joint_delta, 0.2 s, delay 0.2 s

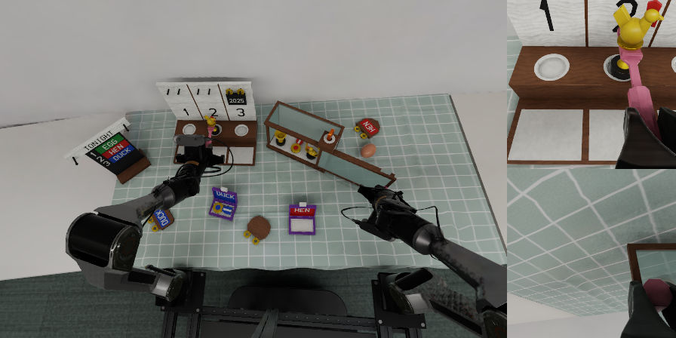R joints 28 73 -23 -56 33 -80, 245 -293 87, 50 -26 -82, 47 88 0, 20. L joints -13 95 -36 -30 -22 22, 400 230 104, 81 -5 -59, -6 -100 0, 17. Camera 0 0 850, 39 10 -91, 2 -100 -9

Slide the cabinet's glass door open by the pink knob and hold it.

R500500500500500500480 L496500494483495514483
